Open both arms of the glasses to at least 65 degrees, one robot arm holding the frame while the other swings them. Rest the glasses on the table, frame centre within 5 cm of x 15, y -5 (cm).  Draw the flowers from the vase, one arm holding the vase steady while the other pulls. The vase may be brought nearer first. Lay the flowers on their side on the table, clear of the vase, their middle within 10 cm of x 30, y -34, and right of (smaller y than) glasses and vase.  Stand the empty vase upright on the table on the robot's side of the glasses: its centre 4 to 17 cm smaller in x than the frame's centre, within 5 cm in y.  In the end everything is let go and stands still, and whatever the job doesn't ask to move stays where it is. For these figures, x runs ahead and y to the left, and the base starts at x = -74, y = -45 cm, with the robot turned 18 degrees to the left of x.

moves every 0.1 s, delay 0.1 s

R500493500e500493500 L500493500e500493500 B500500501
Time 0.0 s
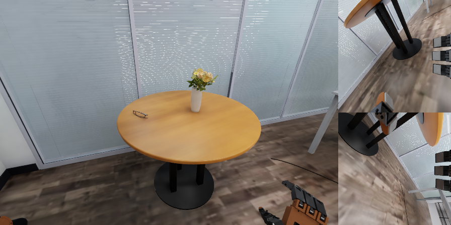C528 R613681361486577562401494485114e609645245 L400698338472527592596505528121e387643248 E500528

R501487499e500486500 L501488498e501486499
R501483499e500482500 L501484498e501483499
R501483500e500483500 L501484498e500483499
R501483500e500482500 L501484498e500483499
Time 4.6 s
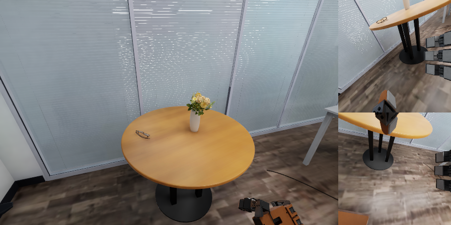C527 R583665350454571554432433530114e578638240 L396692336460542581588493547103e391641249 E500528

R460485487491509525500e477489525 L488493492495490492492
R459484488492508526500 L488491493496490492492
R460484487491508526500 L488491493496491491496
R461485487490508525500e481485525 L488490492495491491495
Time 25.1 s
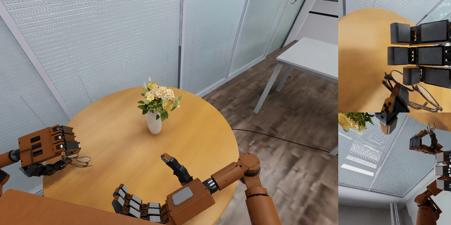C545 R485621311460450577554555564114e563624238 L385657342494596529537475590000e369629262 E511546

R498502501e519507503 L545474496483502500500
R498502501e521509504 L549473495482502501500
R498502500499500501500 L551472495481503501500
R496502500 L551472495481503501500
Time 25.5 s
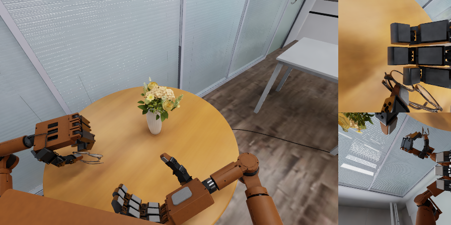C545 R484621311460449576554555564114e566625239 L405646339495600500540502592000e376632261 E512546

R492502502 L551472496481503501500
R488503502e512503506 L552472496481503501500
R479503504e510502509 L551472496481503501500
R471504505 L551472496481503501500
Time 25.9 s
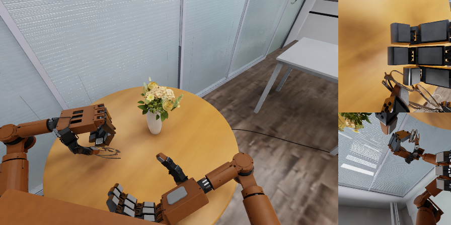C545 R480622312460449576553555564114e566625240 L428634336494595469544530584000e381631269 E512546

R468504505 L544476497484502500500e520496525
R469504506 L537480497487502500500e520496521
R478504505e504498512 L526486498491501501500
R487503504e510501510 L515491500495501501500
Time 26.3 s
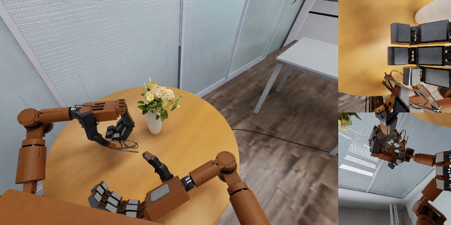C545 R467622314460449576553555565114e563622244 L446624335493585448547549574000e387630278 E512546

R496504502 L507495500
R501505502 L502499501
R502504502
R502504501
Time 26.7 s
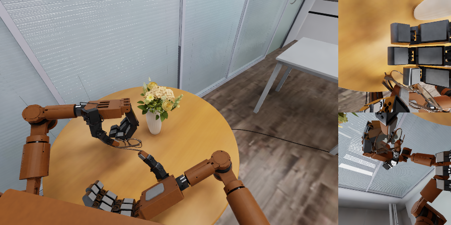C545 R464622314460448576553555565114e564622246 L449623335492583445547551572000e388629280 E512546

R502505501
R502505501
R501503501
hold
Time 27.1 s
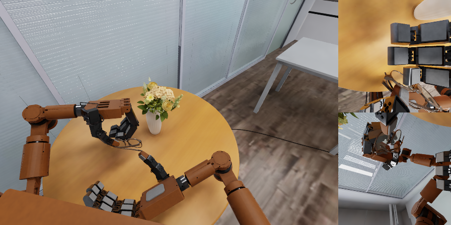C545 R464623314460449576553555564114e565622246 L449623335492583445547551572000e388629280 E512546

hold
hold
hold
R499497500
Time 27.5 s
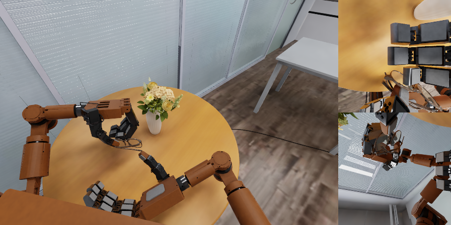C545 R464623314460450577553556564114e565622246 L449623335492583445547551572000e388629280 E512546

R499495500500500501500
R497491501500501502500
R495487501500502503500
R494482501e506501504
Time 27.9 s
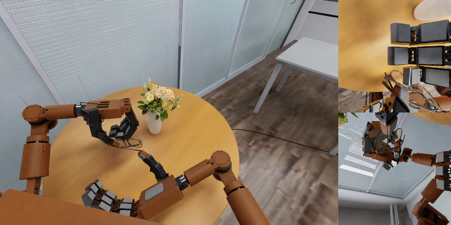C545 R463621314461449577553556564114e565622246 L449623335492583445547551572000e388629280 E512546

R493479502e508500508
R492483492
R489490482
R485494475
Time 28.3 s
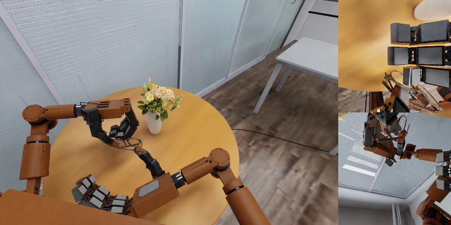C545 R460613313463449578553558562114e565623245 L449623334492583445547552571000e388629280 E512546

R482497473e501507483
R479501473e502506486
R477505475
R474508479
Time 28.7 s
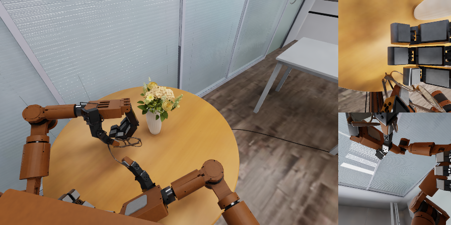C545 R452613302463449578553557563114e564625239 L449623335492583445547551571000e388629280 E512546

R472509482
R472510486e495498499
R471510489e496497504
R475509493
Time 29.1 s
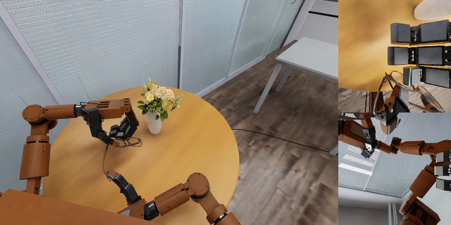C545 R440618294463449578553557563114e561624236 L449623335492583445547551571000e388629280 E512546

R479507496
R497507503
R514506509
R523508517
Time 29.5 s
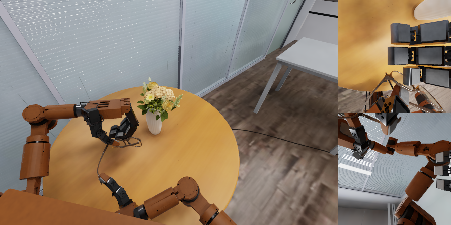C545 R436621293463449578553557563114e562624241 L449623335492583445547551571000e388629280 E512546

R528509522e522503515
R526504530e519498523
R522500538
R516498536
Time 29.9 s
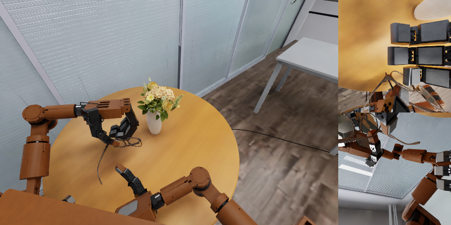C545 R446624305463449578553557563114e569624248 L449623335492583445547551571000e388629280 E512546

R512497532
R507497522
R504498514
R502498506
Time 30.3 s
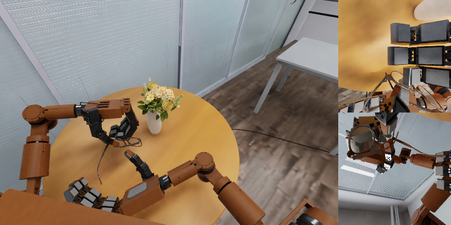C545 R451623317463449578553557562114e569620256 L449623335492583445547551571000e388629280 E512546

hold
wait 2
R499497500
R499495501500500499500
R499490502499499497500
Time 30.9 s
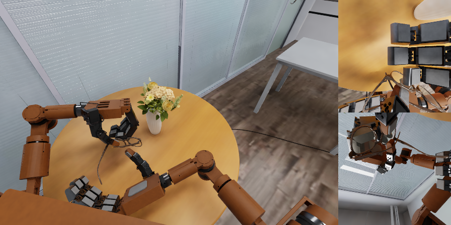C545 R451622318463449578553557563114e569619258 L449623335492583445547551571000e388629280 E512546

R498486502499498495500
R496482503500498496500
R495479503500499497500
R494482497e505496508
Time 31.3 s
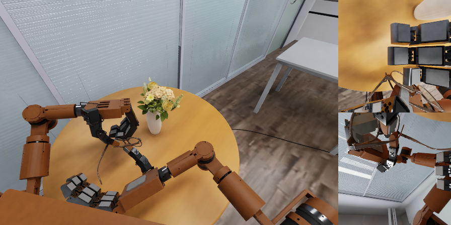C545 R450616319459453578555555563114e569617261 L449623335492583445547551571000e388629280 E512546

R494487491e506500503
R497491484
R500494479
R505496478
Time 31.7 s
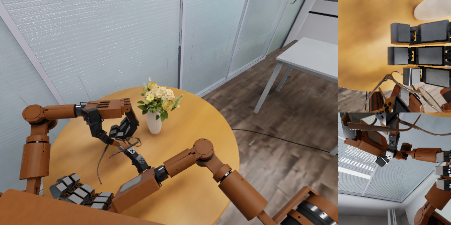C545 R448610314458453578556555563114e571617262 L449623334492583445547552571000e388629280 E512546

R508497480
R511496481
R514495483
R514496487
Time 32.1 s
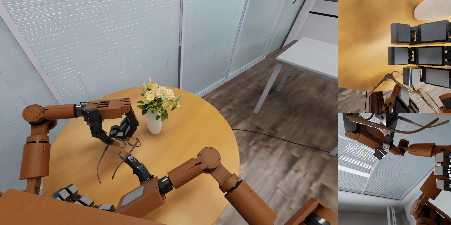C545 R452608305458453577555554563114e576622256 L449623335492583445547551571000e388629280 E512546

R513496491
R509497494
R506498497
R503499499
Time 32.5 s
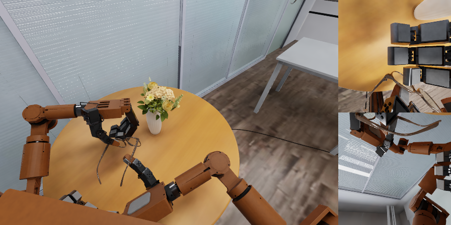C545 R456607302458453577555554563114e580625254 L449623335492583445547551571000e388629280 E512546

hold
hold
hold
R502504500
R503508500
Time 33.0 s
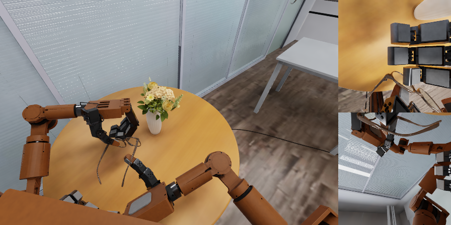C545 R457607302458453577555554563114e581625253 L449623335492583445547551571000e388629280 E512546

R506518500
R509526500
R524519494 L495498499
R538509487 L491496499
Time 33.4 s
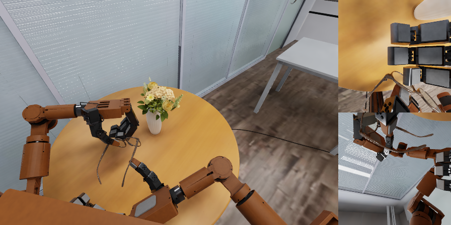C545 R461615301458453577556554563114e584627250 L448622335492583445547551571000e388629280 E512546

R547500482 L481495499500501501500
R551495480 L473495498501502502500
R538489487510500500500e522506479 L474508496504507506500
R526485494519500500500e513503487 L478520494507512510500
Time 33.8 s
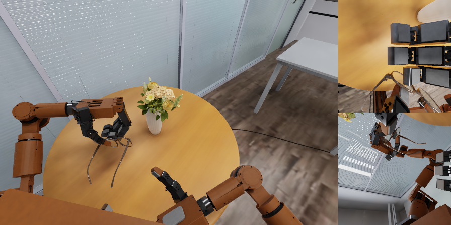C545 R480614294458450576555552565114e598631242 L440622334488584447548551571000e383628282 E512546

R512483501525501499500 L482529493508515512500
R501481505530501499500 L483533493509516513500
R498481506533500498500 L483535492509517514500
R498480505535499498500 L484536492509518515500
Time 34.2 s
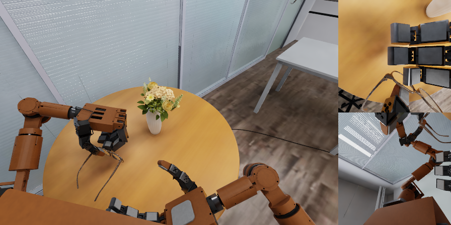C545 R484606295458424550555523580114e602631242 L432635331462585464554552566000e377625285 E512546

R498483504535499497500 L484536492510517515500
R499485503535499496500e504494513 L483536492510517515500
R500488503535499495500e504493514 L485534493508516514500
R500490503535498494500 L486532493507514512500
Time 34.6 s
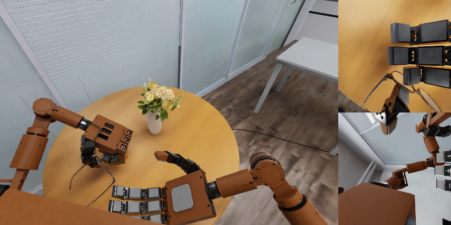C545 R483599295454411504553476582114e605628249 L425651328438577489559555559000e374623285 E512546

R500492503535498492500 L489527495506511509500
R502495505534498491500 L492523497505508507500
R504497508534498490500 L495521497503505504500e504504492
R504499510534499490500e509488517 L498519498501502502500e505505493
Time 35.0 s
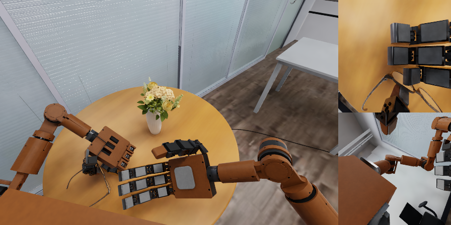C545 R484596297446427458545433559114e610623258 L421662326428569506560558555000e372623283 E512546

R506501512534499488500e509487517 L499516499
R508502515533499486500 L499512500
R511501519533500485500 L500508500
R513501521532500485500 L501505500
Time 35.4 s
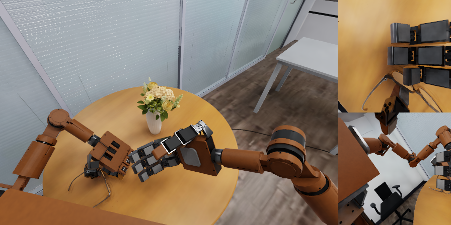C545 R487596303438468429529406517114e614617266 L420668326427568507560558555000e373624281 E512546

R517501525531501483500e505487513
R520500529531502482500e501490510
R523497531529504482500
R526494533529505481500
